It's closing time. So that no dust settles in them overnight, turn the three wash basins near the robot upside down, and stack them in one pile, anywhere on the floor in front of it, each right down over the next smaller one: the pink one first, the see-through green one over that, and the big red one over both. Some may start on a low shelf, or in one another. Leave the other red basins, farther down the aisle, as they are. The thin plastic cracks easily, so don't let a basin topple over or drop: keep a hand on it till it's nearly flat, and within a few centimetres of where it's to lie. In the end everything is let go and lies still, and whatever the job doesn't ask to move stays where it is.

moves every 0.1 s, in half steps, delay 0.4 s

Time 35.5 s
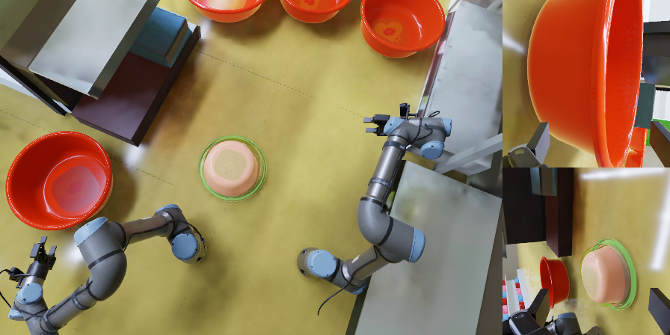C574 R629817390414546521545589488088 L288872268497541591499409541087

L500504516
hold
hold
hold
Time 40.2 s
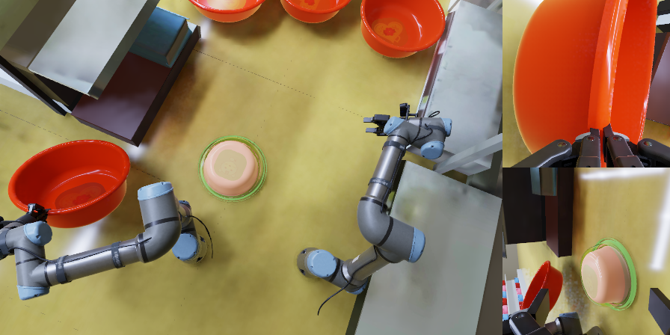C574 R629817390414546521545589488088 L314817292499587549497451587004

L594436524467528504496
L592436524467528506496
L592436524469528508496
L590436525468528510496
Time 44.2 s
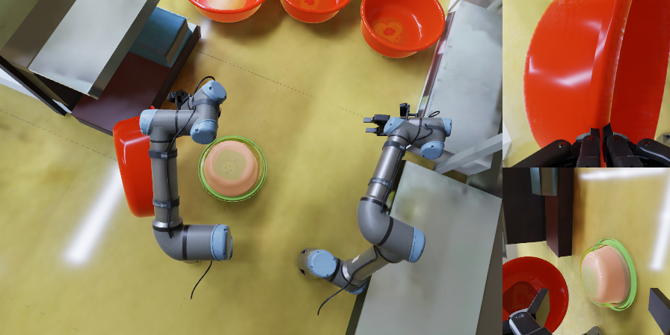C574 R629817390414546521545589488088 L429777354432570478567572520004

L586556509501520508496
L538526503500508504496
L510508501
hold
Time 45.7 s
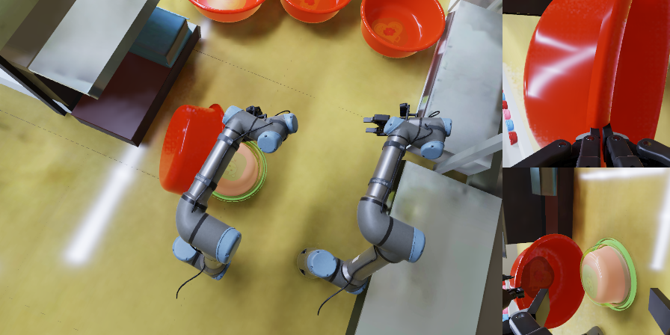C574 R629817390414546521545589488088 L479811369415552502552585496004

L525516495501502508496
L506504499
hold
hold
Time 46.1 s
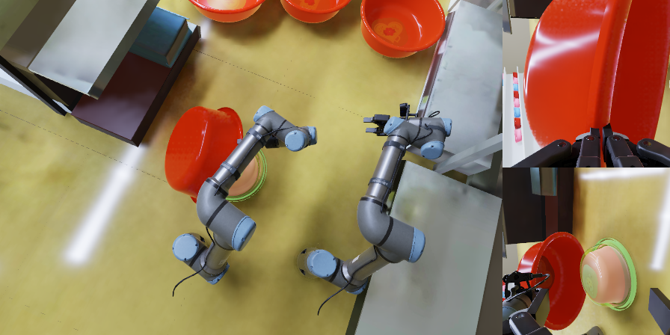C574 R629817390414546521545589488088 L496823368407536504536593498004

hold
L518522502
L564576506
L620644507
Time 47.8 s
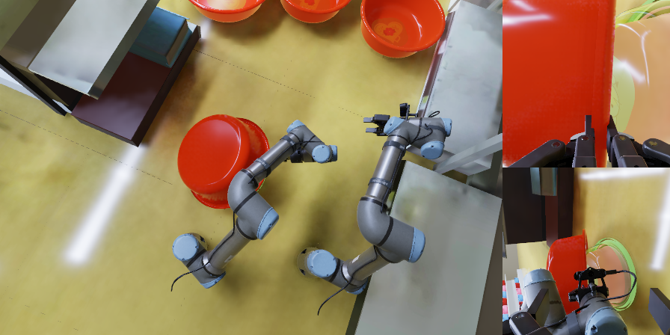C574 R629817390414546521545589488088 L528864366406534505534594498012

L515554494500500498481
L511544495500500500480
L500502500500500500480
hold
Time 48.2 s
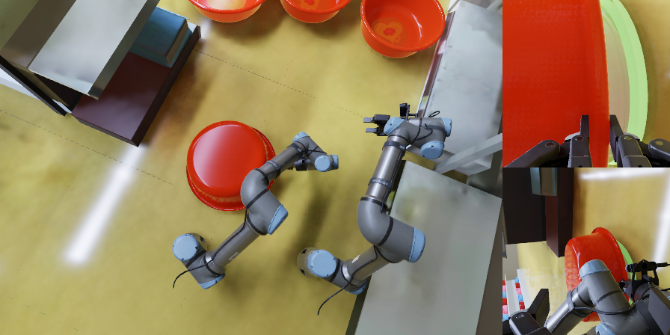C574 R629817390414546521545589488088 L540900366407537505537593497019

hold
hold
hold
L500504500
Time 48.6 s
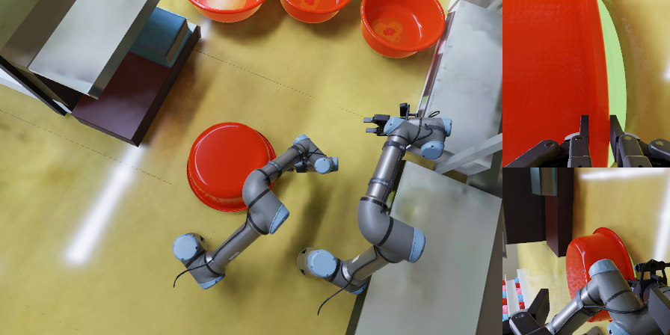C574 R629817390414546521545589488088 L542906365408538505538593497020

L502510500
L502516500
L502520500
L502522498500498498490
L502522498
L504516499500498500514
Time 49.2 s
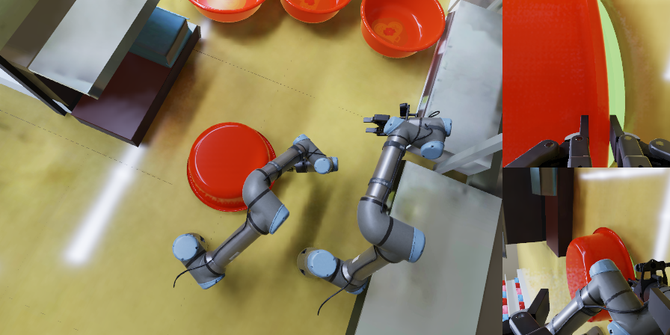C574 R629817390414546521545589488088 L542907366408538505538592498020

L504508499500500500512
L512504498500500500512
L519502496500500500506
L529498498
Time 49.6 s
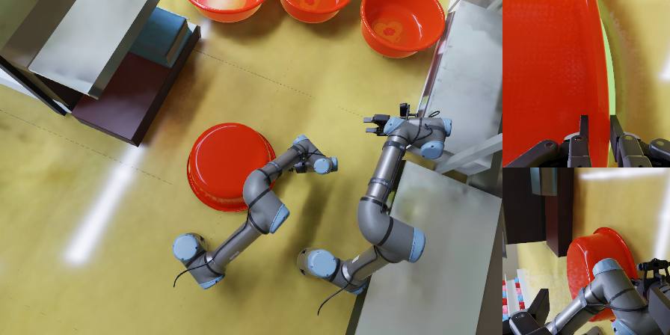C574 R629817390414546521545589488088 L542910366408539504539592498020

L531500498
L521502497
L529488498
L541474495
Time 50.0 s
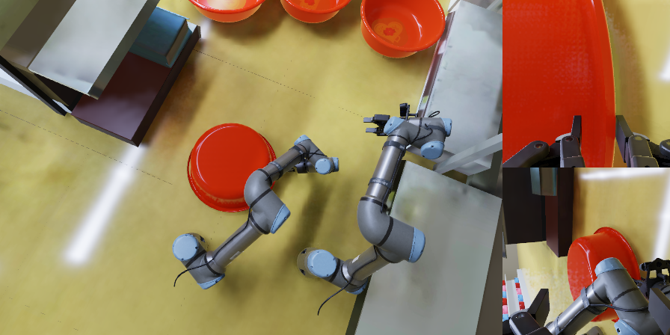C574 R629817390414546521545589488088 L545910365408539504539592498032

L551438496500500500540
L541416495498500500540
L523394497498500500540
L510390497500500500540
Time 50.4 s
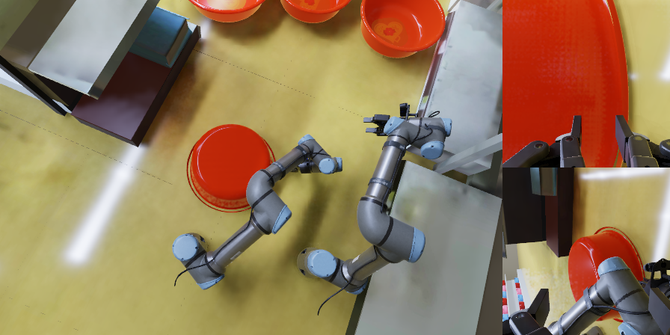C574 R629817390414546521545589488088 L550908365408539504539592498032

L500386498500500500527
L502380500502500500515
L502424500
L502468500
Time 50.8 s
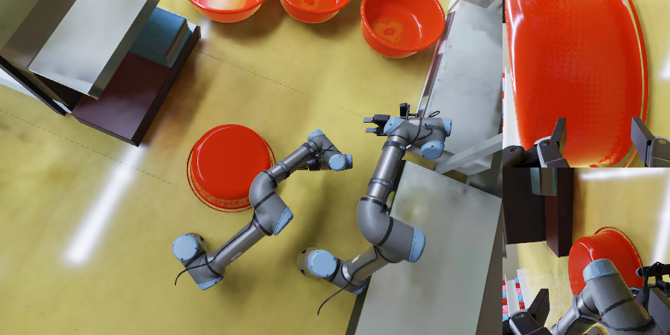C574 R629817390414546521545589488088 L556893365408539504539592498066

L500504498
L500504498
hold
hold
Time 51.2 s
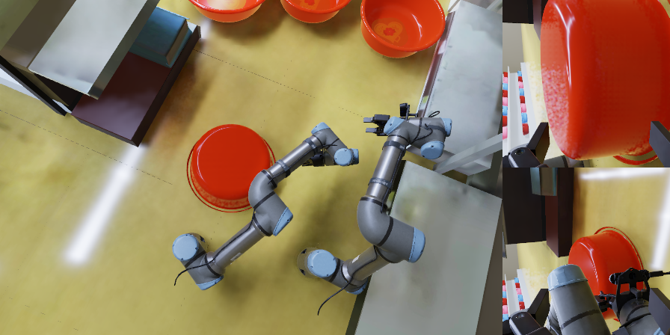C574 R629817390414546521545589488088 L556875365408539504539592499087

hold
hold
hold
hold
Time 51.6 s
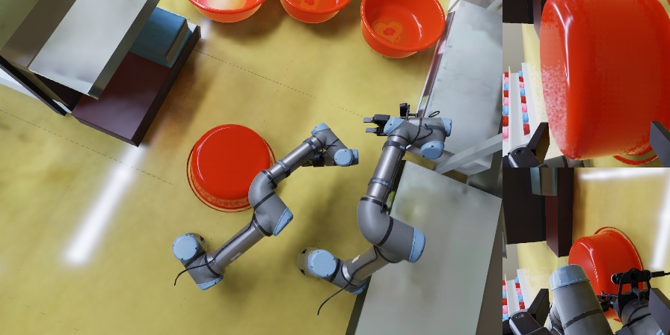C574 R629817390414546521545589488088 L556876365408538504538592498087

hold
hold
hold
hold
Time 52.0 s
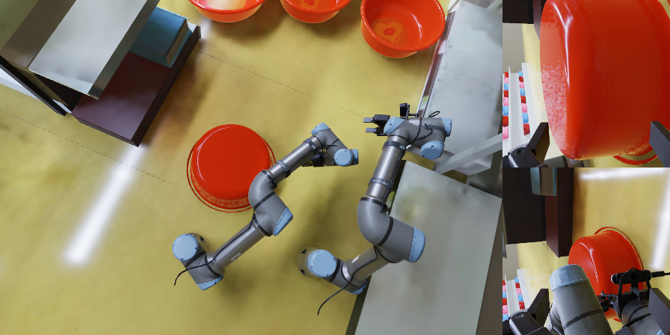C574 R629817390414546521545589488088 L556876365408538504538592498087

hold
hold
hold
hold
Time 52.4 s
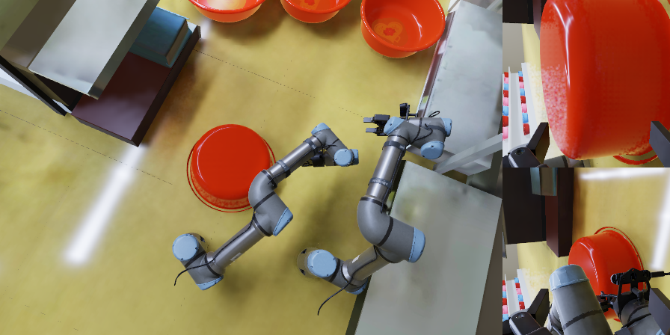C574 R629817390414546521545589488088 L556875365408538504538592498087

done
